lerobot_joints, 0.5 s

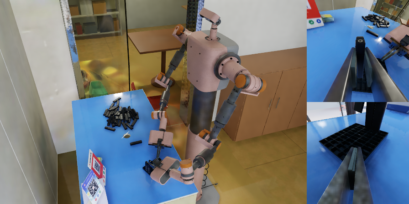R joints 132 -108 -155 -43 48 13 -17, 444 265 26, 46 80 -40, 87 -50 0, 0. L joints -112 -87 59 -84 -57 108 66, 518 375 103, 28 -85 -44, -86 -43 27, 9. Camera 825 1243 1141, -28 -78 -56, -94 34 0
{"right_j1.pos": 132.1, "right_j2.pos": -108.3, "right_j3.pos": -155.3, "right_j4.pos": -42.6, "right_j5.pos": 47.6, "right_j6.pos": 13.3, "right_j7.pos": -17.4, "right_grip.pos": 0, "left_j1.pos": -111.6, "left_j2.pos": -87.5, "left_j3.pos": 59.4, "left_j4.pos": -84.0, "left_j5.pos": -57.5, "left_j6.pos": 108.1, "left_j7.pos": 65.9, "left_grip.pos": 12}

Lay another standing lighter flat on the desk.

{"right_j1.pos": 132.1, "right_j2.pos": -108.1, "right_j3.pos": -155.1, "right_j4.pos": -42.7, "right_j5.pos": 47.6, "right_j6.pos": 13.7, "right_j7.pos": -17.4, "right_grip.pos": 0, "left_j1.pos": -115.1, "left_j2.pos": -87.1, "left_j3.pos": 63.2, "left_j4.pos": -88.0, "left_j5.pos": -52.9, "left_j6.pos": 113.5, "left_j7.pos": 48.4, "left_grip.pos": 0}
